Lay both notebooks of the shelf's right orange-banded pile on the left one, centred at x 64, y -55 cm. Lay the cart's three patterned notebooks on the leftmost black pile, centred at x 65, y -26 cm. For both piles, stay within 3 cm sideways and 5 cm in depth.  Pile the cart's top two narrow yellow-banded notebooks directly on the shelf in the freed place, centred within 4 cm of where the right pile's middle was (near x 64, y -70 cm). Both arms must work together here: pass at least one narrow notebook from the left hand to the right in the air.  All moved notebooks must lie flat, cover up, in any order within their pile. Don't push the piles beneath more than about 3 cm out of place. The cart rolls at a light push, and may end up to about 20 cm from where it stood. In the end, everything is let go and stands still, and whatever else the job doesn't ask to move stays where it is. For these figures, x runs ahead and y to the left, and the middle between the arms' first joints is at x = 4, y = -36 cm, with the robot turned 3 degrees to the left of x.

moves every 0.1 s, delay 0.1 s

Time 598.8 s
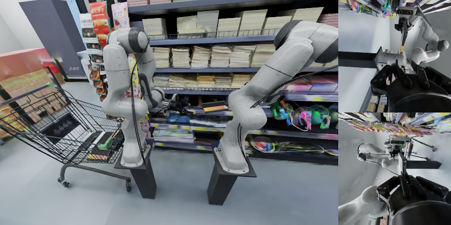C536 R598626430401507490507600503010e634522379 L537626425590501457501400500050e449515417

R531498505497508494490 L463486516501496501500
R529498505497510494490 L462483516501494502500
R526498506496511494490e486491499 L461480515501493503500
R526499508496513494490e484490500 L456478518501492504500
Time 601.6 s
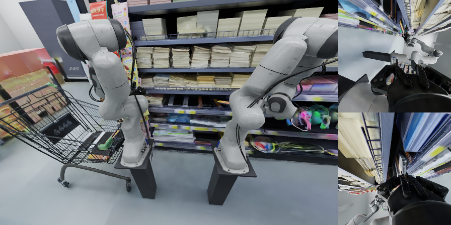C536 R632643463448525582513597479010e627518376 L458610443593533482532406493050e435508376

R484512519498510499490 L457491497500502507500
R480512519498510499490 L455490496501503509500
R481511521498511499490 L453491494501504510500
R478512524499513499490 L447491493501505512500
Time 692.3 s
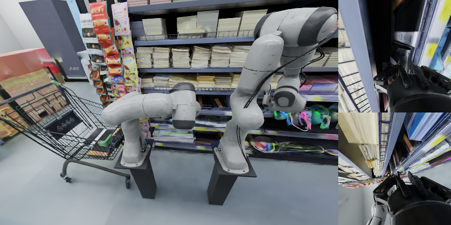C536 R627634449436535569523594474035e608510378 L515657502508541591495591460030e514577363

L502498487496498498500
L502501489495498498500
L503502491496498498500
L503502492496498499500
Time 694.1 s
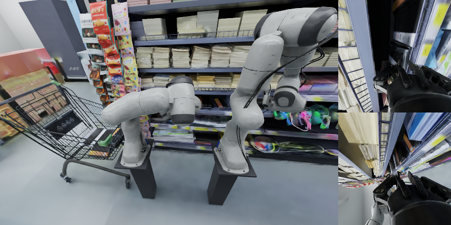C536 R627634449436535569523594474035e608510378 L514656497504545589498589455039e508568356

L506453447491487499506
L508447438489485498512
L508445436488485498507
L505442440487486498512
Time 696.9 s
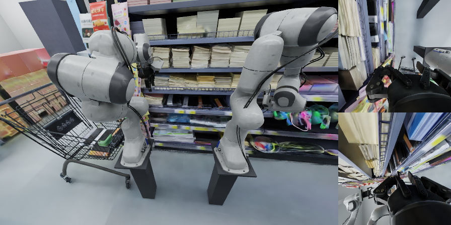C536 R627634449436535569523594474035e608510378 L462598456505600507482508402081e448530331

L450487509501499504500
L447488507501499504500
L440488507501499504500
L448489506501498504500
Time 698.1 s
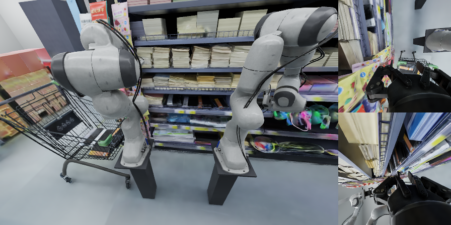C536 R627634449436535569523594474035e608510378 L427596459506600506478507403081e450525338

L444490507501498505500
L442490507501498505500
L435490507501498505500
L445491507502498505500
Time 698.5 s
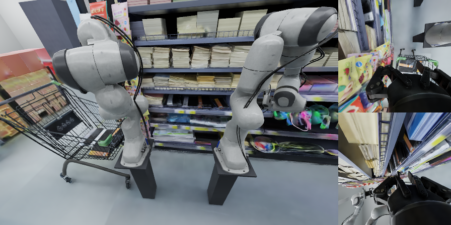C536 R627634449436535569523594474035e608510378 L417595459506600505477506403081e450523341

L443491507502498505505
L440492506502498505505
L434491505501498505500
L442492504501497505500
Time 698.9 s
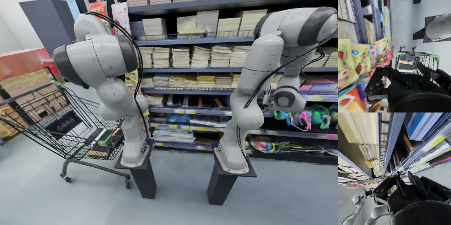C536 R627634449436535569523594474035e608510378 L406595460506600506476507403086e449520346

L440492504501497505500
L438492504501497505500
L432492503501497506500
L440493502501497505500
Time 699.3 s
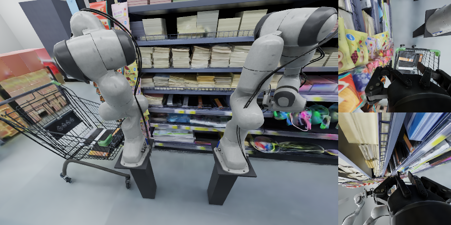C536 R627634449436535569523594474035e608510378 L394594461506600506477507403086e447516351

L438495501501497505500
L436496500501498505500
L431497499501498506500
L442496499501497506500
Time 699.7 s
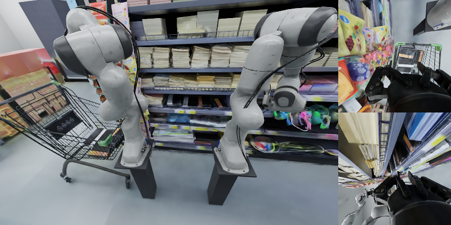C536 R627634449436535569523594474035e608510378 L382595462507600507477508403086e444513357

L441498498501497506500
L439500498502497505500
L433502496502497505500
L440502495502497505500
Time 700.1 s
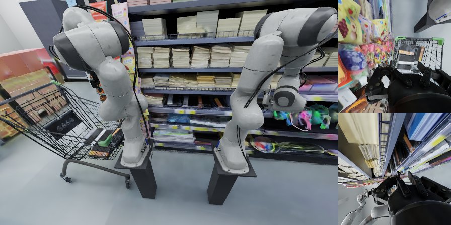C536 R627634449436535569523594474035e608510378 L371596462507599509477510403086e440511363

L439504495502497505500
L439506496503497505500
L435507495504497504500
L445505495503496503500
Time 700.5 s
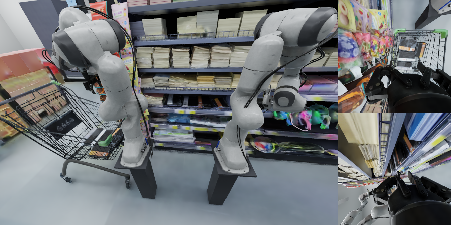C536 R627634449436535569523594474035e608510378 L359600462506599511477512403086e436510369

L444507495504496503500
L443508496504496503500
L438511495505496503500
L447508494504496503500
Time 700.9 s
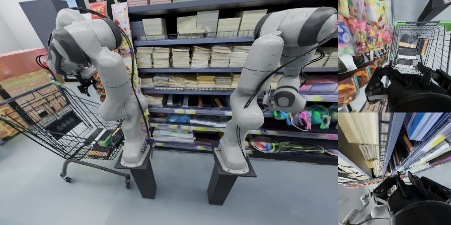C536 R627634449436535569523594474035e608510378 L347605462507598516479517404086e431509376

L445510493504496504500
L444511493504496504500
L439513492505496503500
L447510491504497503500
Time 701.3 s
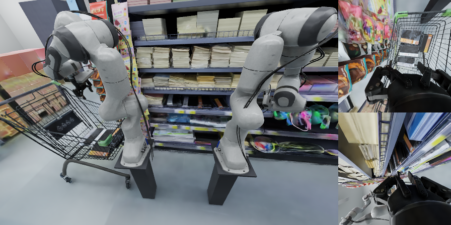C536 R627634449436535569523594474035e608510378 L338609462508598520480522404086e426509383

L445512490504497503500
L443513490504496504500
L441515489504496504500
L448512488502496504500
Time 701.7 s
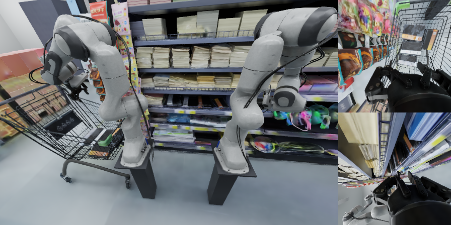C536 R627634449436535569523594474035e608510378 L327614462509596526481527406086e421509391

L451511488502496504500
L455508489502496504500
L457506489502497504500
L460505487501497504500
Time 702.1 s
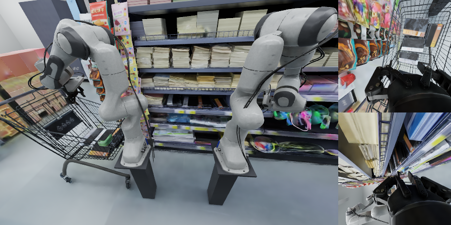C536 R627634449436535569523594474035e608510378 L319619462509595530482531407086e416511399

L464503487501497503500
L468501487500497503500
L471500487500497503500
L473499487500497503500
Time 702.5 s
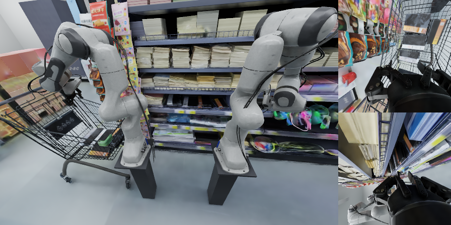C536 R627634449436535569523594474035e608510378 L315621462508595531483532407086e413513403

L474498487500497502500
L474498487500497502500
L477497487500497502500
L480496487500498502500
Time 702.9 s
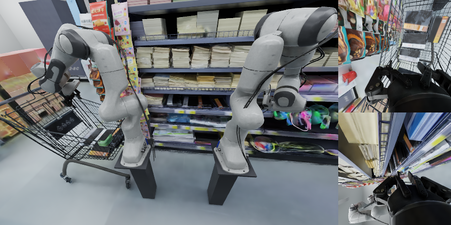C536 R627634449436535569523594474035e608510378 L311623462508594532483533407086e412514405

L483494487
L485493487
L486492488499498502500
L486492488499497501500
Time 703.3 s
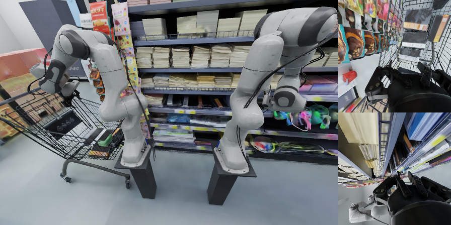C536 R627634449436535569523594474035e608510378 L310623461507594533483533407086e411514406

L488494489
L492496492
L497499495
hold
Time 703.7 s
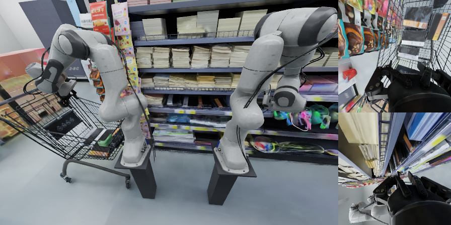C536 R627634449436535569523594474035e608510378 L307621459505594533485534407086e410514406

L502501500
L502501500
hold
hold
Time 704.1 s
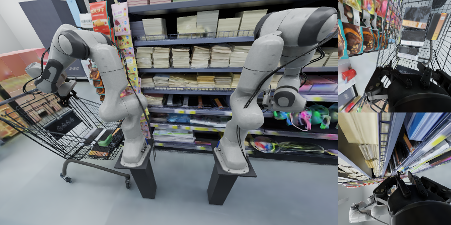C536 R627634449436535569523594474035e608510378 L307622458506595532484532407086e410515406

hold
hold
hold
hold
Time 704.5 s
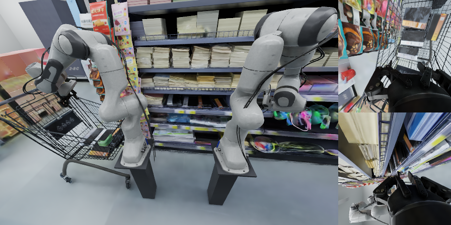C536 R627634449436535569523594474035e608510378 L307622458506595532485532406086e410515406

L496513503
L491527506
L486540508501501501500
L485535508
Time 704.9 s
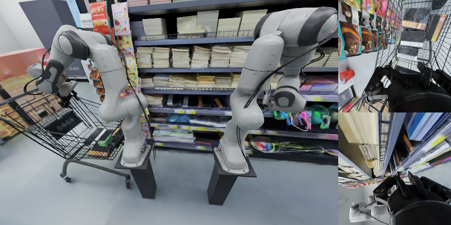C536 R627634449436535569523594474035e608510378 L307626459507595531486532406086e408516408

L481539507502502503500
L478541507502502503500
L476545507502502503500
L479535505502501504500
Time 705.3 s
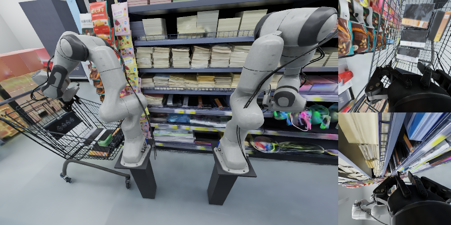C536 R627634449436535569523594474035e608510378 L305637461509595531486532406086e403520414

L479538505502501504500
L480540505503502504500
L479545505503502504500
L481535503502502504500
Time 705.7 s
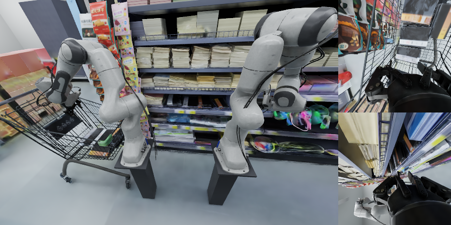C536 R627634449436535569523594474035e608510378 L302648462509595531485532406086e397526419

L482538502502501504500
L483540503503501504500
L483546503503501503500e478528517
L485536501502502503500e483523514
